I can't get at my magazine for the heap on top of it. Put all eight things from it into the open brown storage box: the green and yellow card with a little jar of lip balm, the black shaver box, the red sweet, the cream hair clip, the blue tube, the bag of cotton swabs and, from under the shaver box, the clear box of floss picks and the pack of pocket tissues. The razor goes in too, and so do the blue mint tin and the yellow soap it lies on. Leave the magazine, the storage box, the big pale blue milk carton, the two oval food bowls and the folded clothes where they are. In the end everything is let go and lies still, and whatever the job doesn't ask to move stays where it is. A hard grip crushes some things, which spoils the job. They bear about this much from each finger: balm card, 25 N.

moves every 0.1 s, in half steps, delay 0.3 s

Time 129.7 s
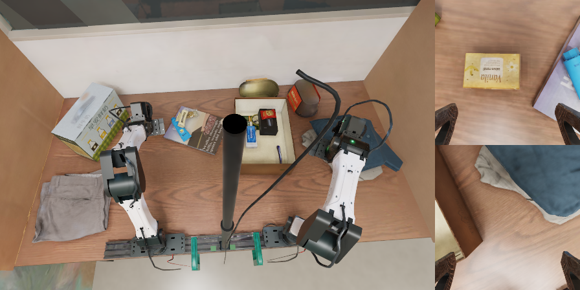C562 R596706343517592536590501456092 L418736392489584553599502516091

L492508514505504496500
L491502515508504496500
L491498515508504496500
L491500515506504495500
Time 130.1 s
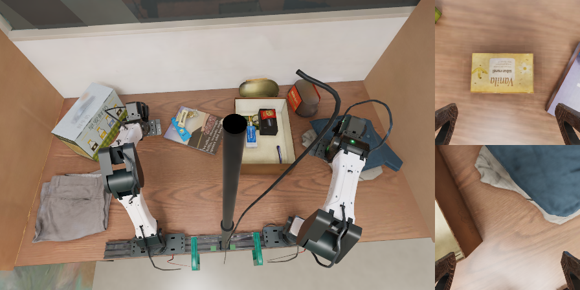C562 R596706343517592536590501456092 L414740393491585551599502515091

L491502515506502495500
L493498515508502496500
L496490515508502496500
L499488512506504495500
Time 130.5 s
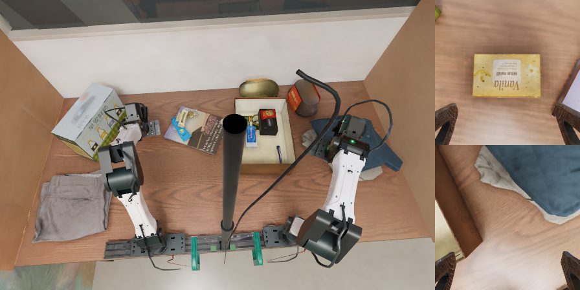C562 R596706343517592536590501456092 L412742394491585551599502515091

L499486512506504495500
L500488510505504496500
L501488508505502496500
L501490506505502496500
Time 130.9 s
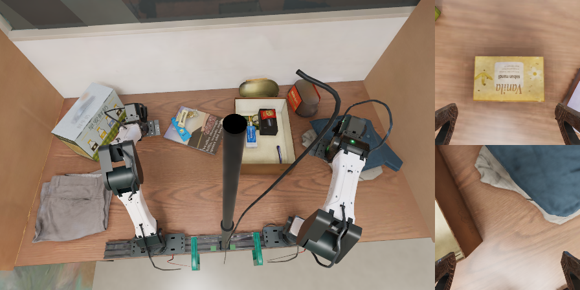C562 R596706343517592536590501456092 L412743395491585552599502515091

L499492504
L500492503
L502494501
L502494501
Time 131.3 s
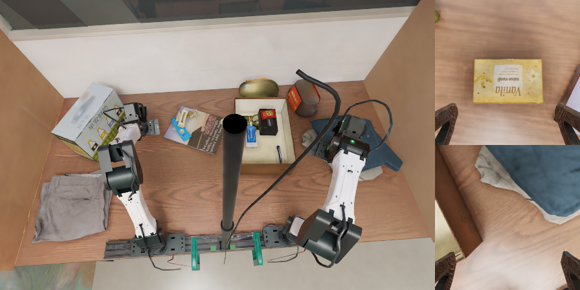C562 R596706343517592536590501456092 L412742395492585553599500514091

L502496501
L500496500
hold
hold
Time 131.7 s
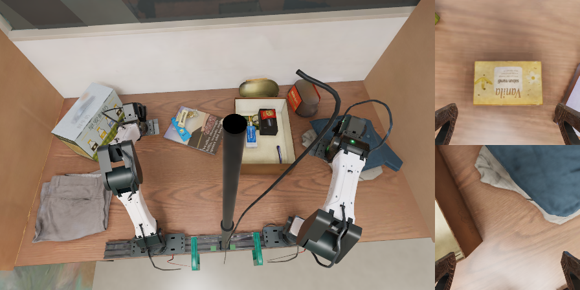C562 R596706343517592536590501456092 L412742396493584554599499514091

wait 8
L501518508
L503534515
L505544514
L503560510493498499500
L500566510491498498500
L499558512493498499500
L499546514493498499500
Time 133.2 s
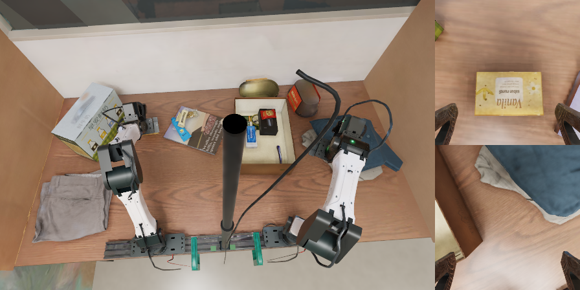C562 R596706343517592536590501456092 L411742399492582557599500514091

L498536519
L500532520
L501534516
L500536513
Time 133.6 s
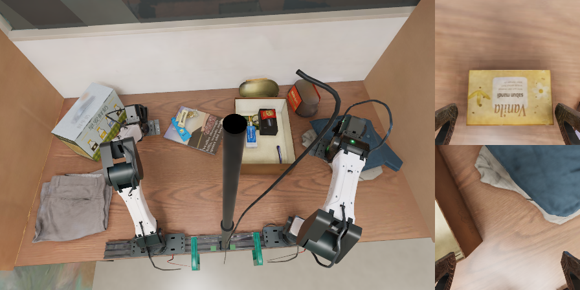C562 R596706343517592536590501456092 L411748400493583556599499514091

L500532513
L503530510496498499495
L502530504494498498495
L504532501493498499493
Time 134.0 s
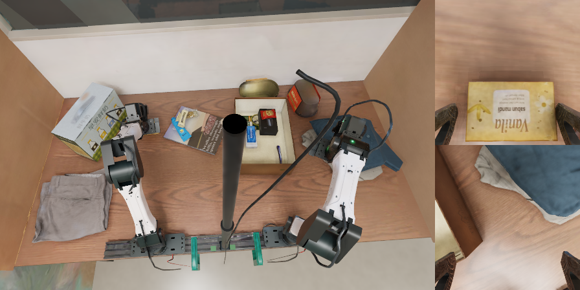C562 R596706343517592536590501456092 L410748402493582556599499514091

L504532501493498499493
L504530501493498499493
L502530501493498499493
L501526498494498498493
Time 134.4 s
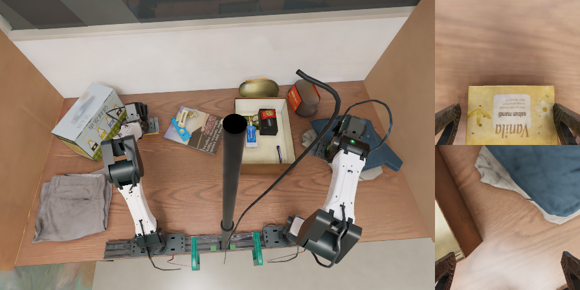C562 R596706343517592536590501456092 L410748403493582556599499514083

L501516496496498499494
L500506497
hold
hold
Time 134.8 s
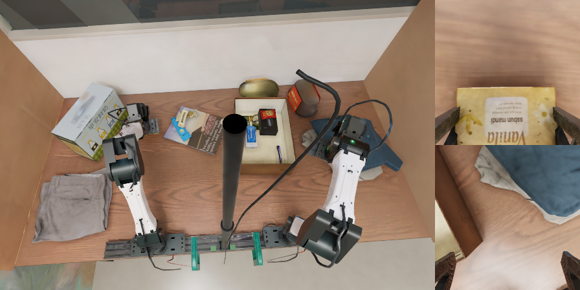C562 R596706343517592536590501456092 L410751404493583555599499513074

hold
hold
hold
hold
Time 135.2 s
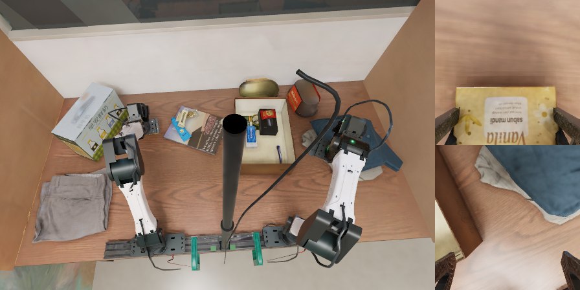C562 R596706343517592536590501456092 L410752404493584554599499514073

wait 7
L500486500500500500495
L499468502500500500506
L504432495502506501500
L509400492506512502500
L538368487513522503500
L565336492524532506500
L559354502526530505500
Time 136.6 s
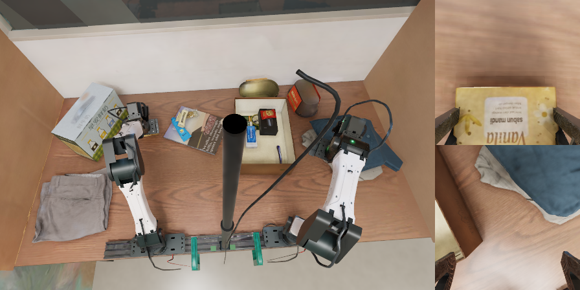C562 R596706343517592536590501456092 L411751401494587549599499514073

L574388496523532503500
L578430484514530501500
L588442475510532500500
L573438484513528500500
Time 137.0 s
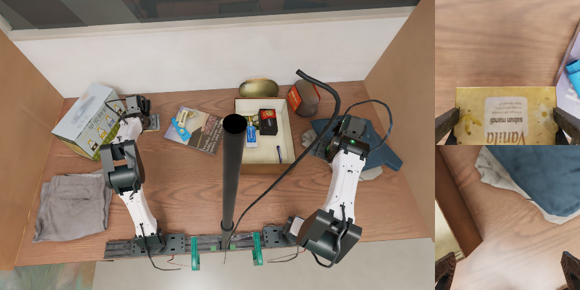C562 R596706343517592536590501456092 L417735400496584554600501505073

L575430485516528499500
L579432483516530499500
L592436480516534499500
L578442484516530499500
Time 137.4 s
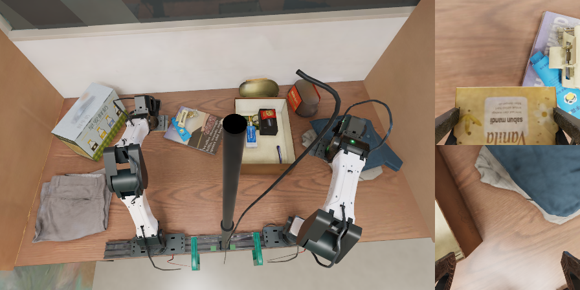C562 R596706343517592536590501456092 L428732397501584554600502494073

L576444483514530498500
L579444483517530498500
L593440481517534498500
L578442484515530497500
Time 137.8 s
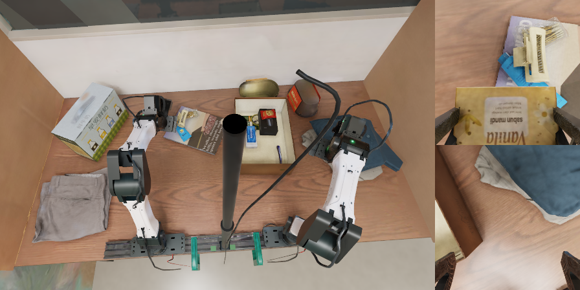C562 R596706343517592536590501456092 L439729395507583555599503483073

L577440486515532497500
L581440484515532497500
L590436481517536498500
L578436484515532497500
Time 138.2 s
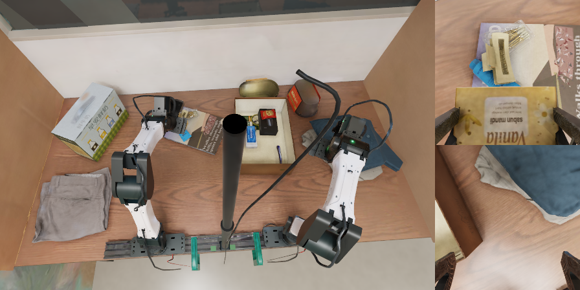C562 R596706343517592536590501456092 L451726393514582555595504470073

L576434483515532497500
L579432486516532495500
L593422488519536495500
L579422493519532495500
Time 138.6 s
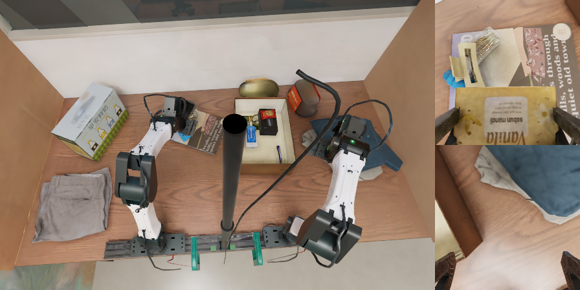C562 R596706343517592536590501456092 L462725391520582554591504459073

L579416496521532493500
L583418494521534493500
L595418492519536492500
L580426494516532492500
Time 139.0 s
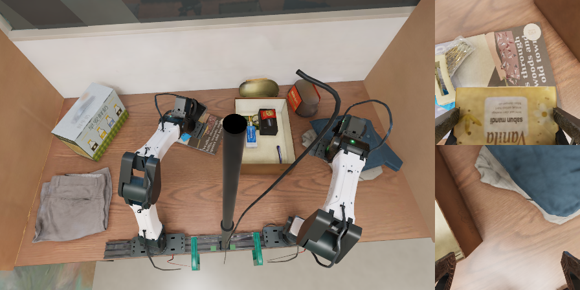C562 R596706343517592536590501456092 L473725388526583550585505448073

L579432493515532494500
L583442491512534494500
L594446489512538494500
L580454491511532493500
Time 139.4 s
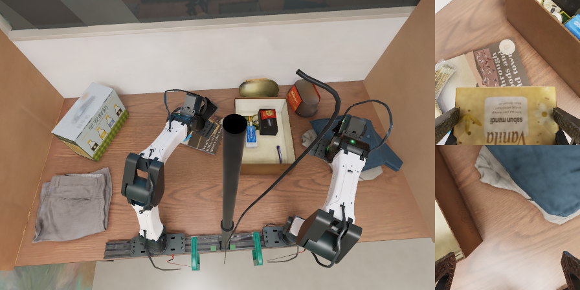C562 R596706343517592536590501456092 L486718386533581549577506437073

L580456488509532495500
L583452488509534495500
L595448488509538495500
L580452488509532492500
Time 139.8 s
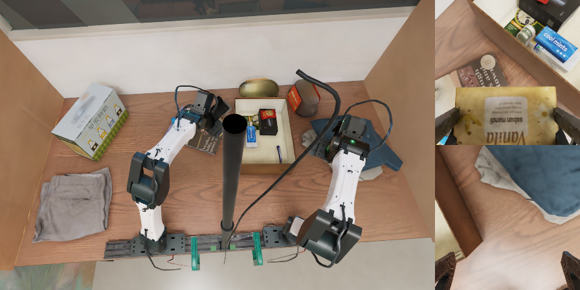C562 R596706343517592536590501456092 L497715385539581545568508427073

L581456487509532492500
L585458485508532493500
L598458485508536493500
L581460484509530492500
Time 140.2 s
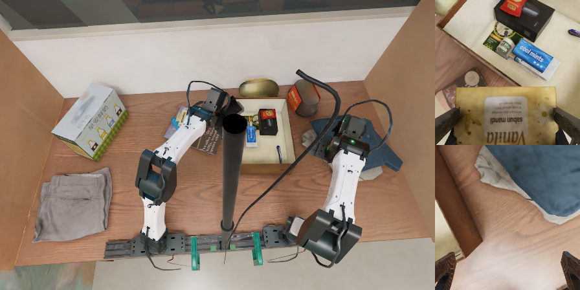C562 R596706343517592536590501456092 L508713383543581540559508420073

L578472484507530491500
L579482486506532492500
L589490486505534494500
L575488482505530494500
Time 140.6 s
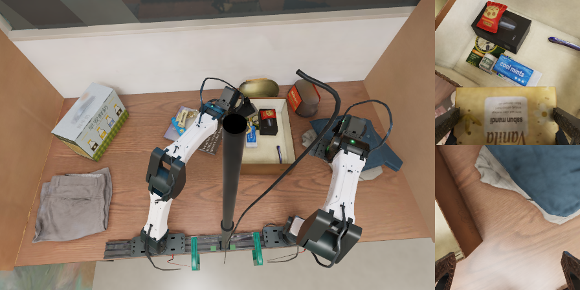C562 R596706343517592536590501456092 L521712381547582533548508413073

L570498481506530492500
L568504484507530491500
L573518488506532492500
L563508488505528491500
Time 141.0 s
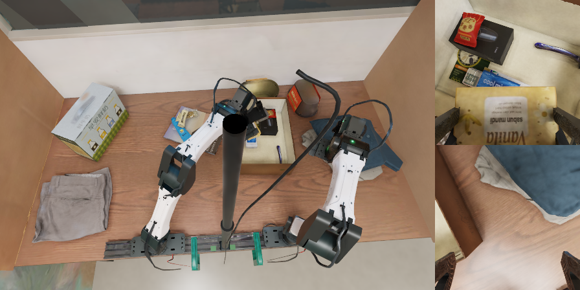C562 R596706343517592536590501456092 L531717379549583527537508408073

L557516488505530491500
L551520489505530491500
L553530490505532491500
L547520488505528491500
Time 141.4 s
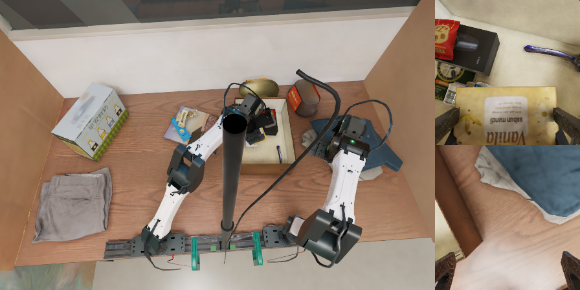C562 R596706343517592536590501456092 L539725378550584521528507404073

L550522488504524488500
L552516492505522486500
L551518494505520486500
L541518489503518490500
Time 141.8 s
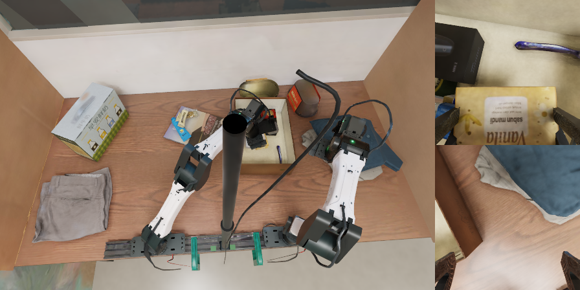C562 R596706343517592536590501456092 L543736377549586514519506402073

L535530487501516493500
L532538484498514493500
L528548484496512495500
L518552483494510498500
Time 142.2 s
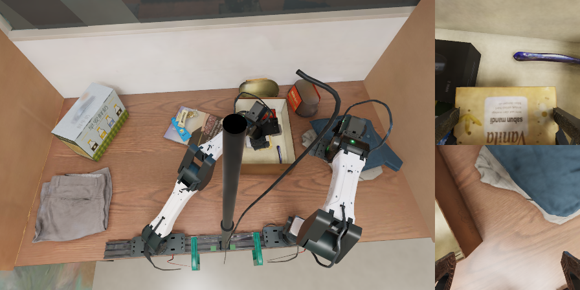C562 R596706343517592536590501456092 L548738377553584515514509401073

L508554483493508502500
L501552483492506504500
L499552484492504504500
L499556484489504504500
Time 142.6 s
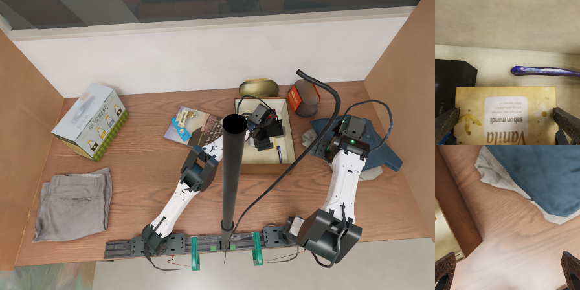C562 R596706343517592536590501456092 L553739377557581515511511401073

L498560483489504504500
L498560486491504505500
L494546488492502504500
L499514492
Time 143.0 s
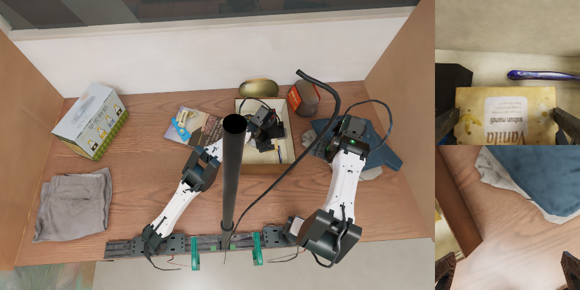C562 R596706343517592536590501456092 L555742376557581514509511401073

L502492494
L501492496
L501492496
L501492496
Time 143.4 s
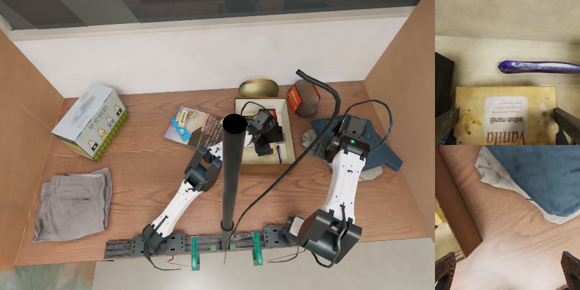C562 R596706343517592536590501456092 L554750375554583512509508401073

L502492494
L502492494
L502492494
L502492494
L502492494
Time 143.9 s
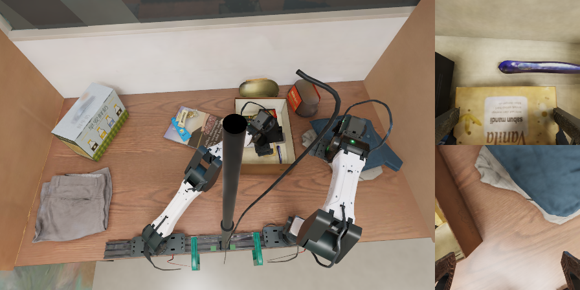C562 R596706343517592536590501456092 L554750375554583512509508401073

L501494496
L501494496
L501492498
L500494500
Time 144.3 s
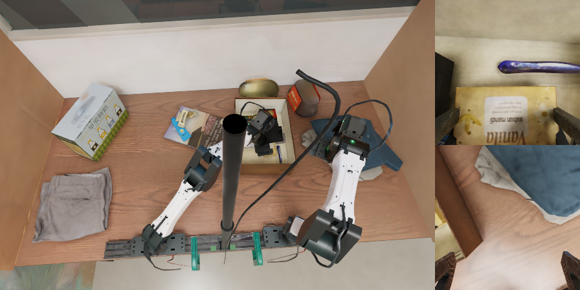C562 R596706343517592536590501456092 L554750375555583511509508401073

L502492501
L502494501
L502494501
L502494501
L500492503
L500492503
L500494503
L502494501
L502494501
L502494501
L500494503
L500494503501500498521
L500494503501500498521
L502494501501500498512
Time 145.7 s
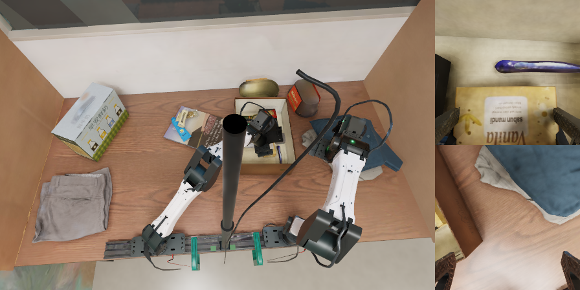C562 R596706343517592536590501456092 L554750374555583510509506401073

hold
hold
L500504500
L500504500
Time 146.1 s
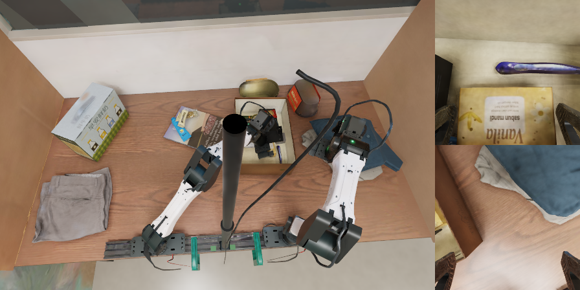C562 R596706343517592536590501456092 L554749374556583510508507401093

hold
hold
hold
L487476500
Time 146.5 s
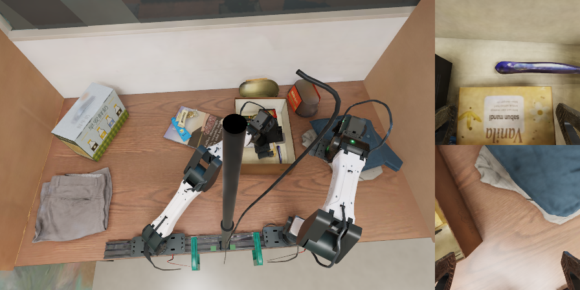C562 R596706343517592536590501456092 L554749374555583510508506401093

L474450500
L458410503503496500500
L443382509506492495500
L425376515506478492500
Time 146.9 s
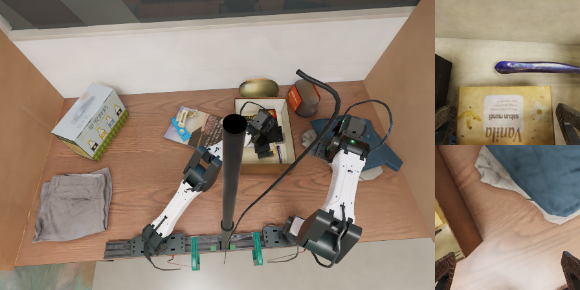C562 R596706343517592536590501456092 L554748374555583510508506401093

L411386517505466494500
L397410522502456494500
L385430525499448494500
L385460527497448498500
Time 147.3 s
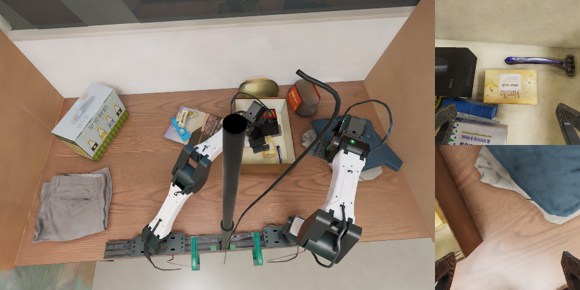C562 R596706343517592536590501456093 L545729374557580516513510401093

L393480531496450499500
L405492528494454501500
L406504526492454501500
L405504528493454499500
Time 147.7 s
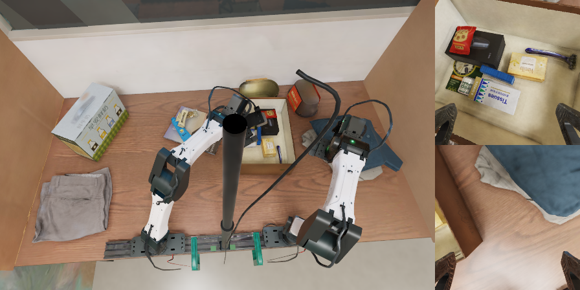C562 R596706343517592536590501456093 L529714376557577530534511407093

L408504527494456501500
L407508529494456501495
L405512528494454501495
L408516527494456501500
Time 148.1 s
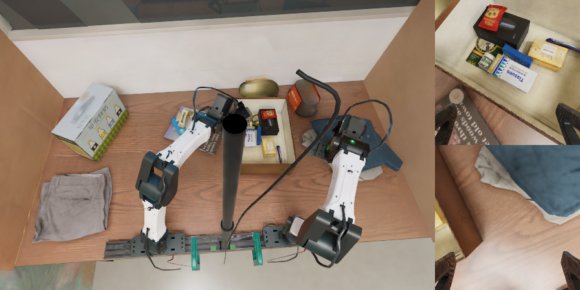C562 R596706343517592536590501456093 L515713379551577539552508415093

L406518526492456501493
L405518528492456501495
L409518526493458502494
L406518526493456502493
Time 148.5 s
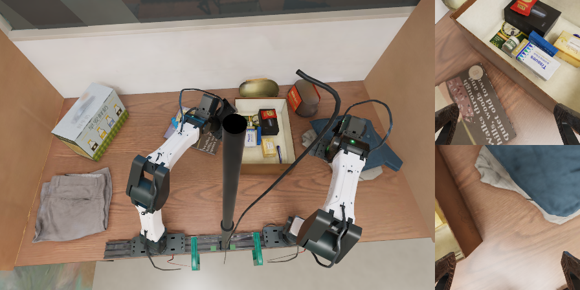C562 R596706343517592536590501456093 L501713381543577547567506426087

L405518525490456503493
L405516525492458501493
L402520523490458503493
L401524520488458503493
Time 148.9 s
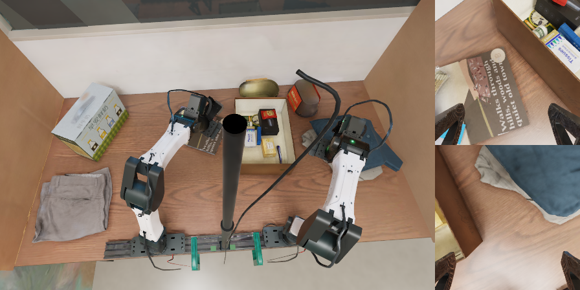C562 R596706343517592536590501456093 L489715385535579551580504440077

L400528518488458503493
L400534521488458503493
L404542522486460505493
L414548520485464503495
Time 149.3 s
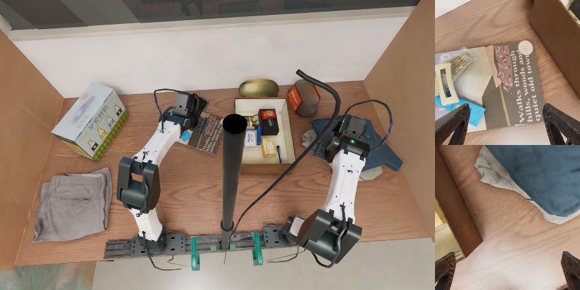C562 R596706343517592536590501456093 L475715388526580554589501455067

L427552519485470503500
L447560520485474503500
L461560521488478503500
L471556521490480503500
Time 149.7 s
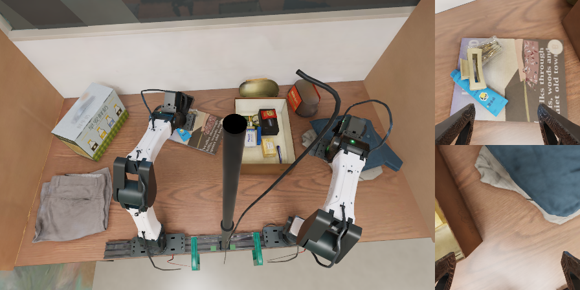C562 R596706343517592536590501456093 L462717391517581556596500470058

L473550522495480504500
L474548518495482504500
L473552512492482504500
L473560509489484504500
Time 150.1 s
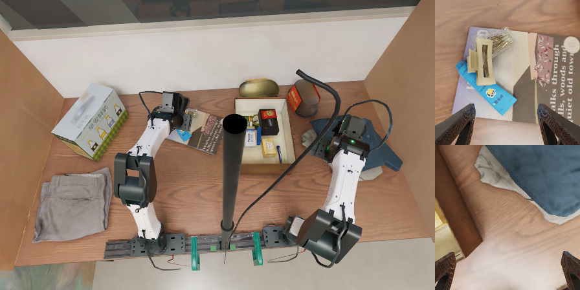C562 R596706343517592536590501456093 L458722393514583554597499477058

L471564508486484505500
L472564506486484505500
L475556506489486504500
L476546504492488504500
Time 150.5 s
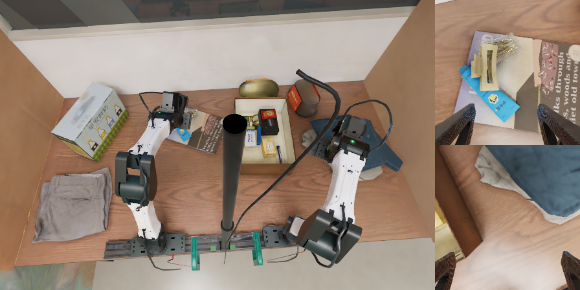C562 R596706343517592536590501456093 L457723395512582556598499481058

L478542503492490504500
L478544498489490504500
L480542500491490505500
L482542501491490505500
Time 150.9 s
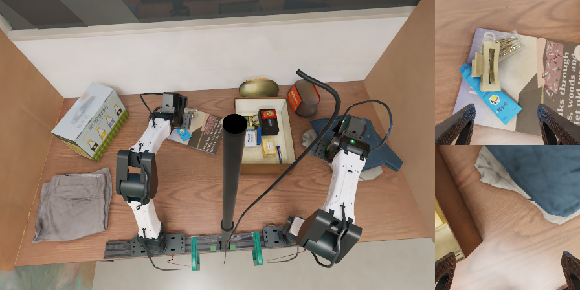C562 R596706343517592536590501456093 L457725395511582556598498483058

L483536499492492504500
L487524500495494504500
L493508499
L499502502
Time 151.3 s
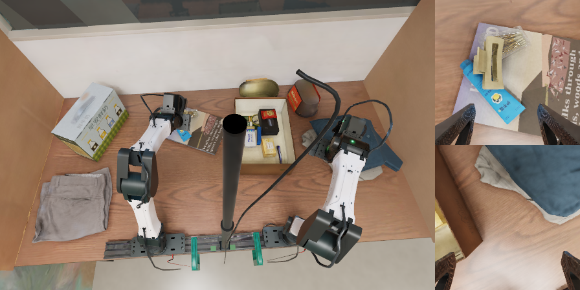C562 R596706343517592536590501456093 L455728395509584554599499485058

hold
hold
hold
hold
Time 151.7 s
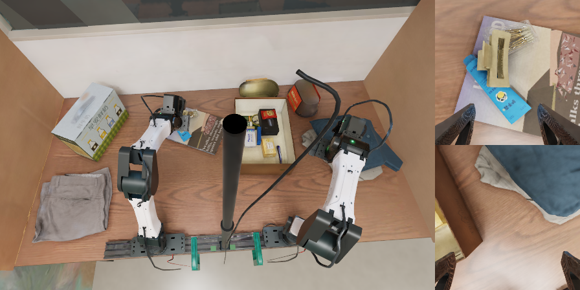C562 R596706343517592536590501456093 L454730395506585553599500488058

hold
L492520504504504498500
L479542507510506497500
L481560511504506498500
L490564510497508500500
L506550515498510499500
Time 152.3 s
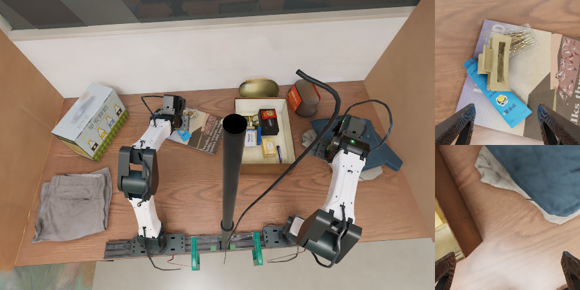C562 R596706343517592536590501456093 L453731397506582556599500488058

L511534516501510498500
L511524516501508498500
L509518515500506497500
L509508515501506498500
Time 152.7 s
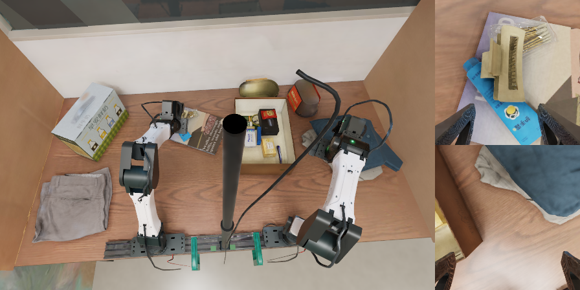C562 R596706343517592536590501456093 L450740399506582557599501488058

L511496521504506498500
L511488529507506498500
L511484531507506498500
L511484529507506498500
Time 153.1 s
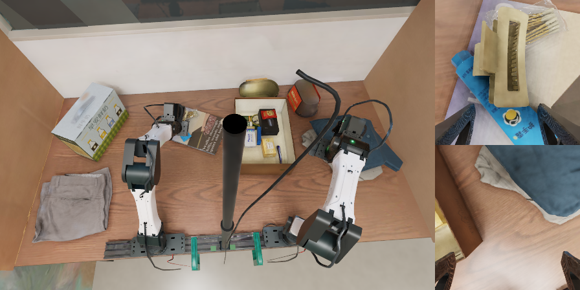C562 R596706343517592536590501456093 L451746399506584554599501488058

L511482529507506498500
L512482524507506498495
L510482520507506498495
L511482516507506498493
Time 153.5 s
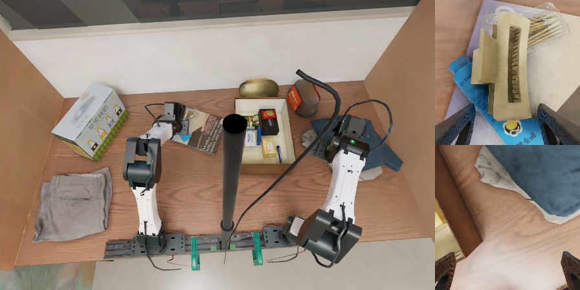C562 R596706343517592536590501456093 L451747402506584555599501488058

L511482516507506498493
L509482515505506496493
L509482515504506498493
L509484515504506498493
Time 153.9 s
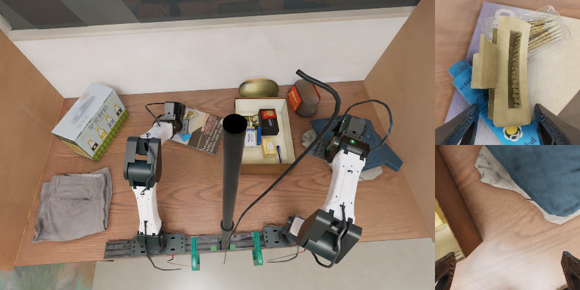C562 R596706343517592536590501456093 L451747402506583555599501488050

L507490508503504500493
L503498500500502500493
L501502498500502500493
L501502498500500500493
